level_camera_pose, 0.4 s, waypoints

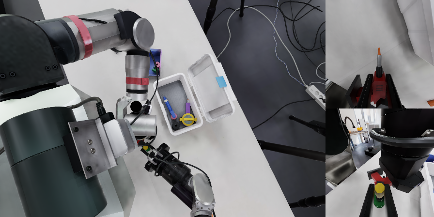R -64 780 -40, -75 32 58, 62 4 78, 18. L -85 831 29, -1 100 -4, 98 0 -21, 26. Camera 918, 0 99 15, 100 0 0
R484695240425532558562504578018 L479708257499600496598500479026

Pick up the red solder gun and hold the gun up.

R484697240425532558562504578000 L479708257499600496598500479000
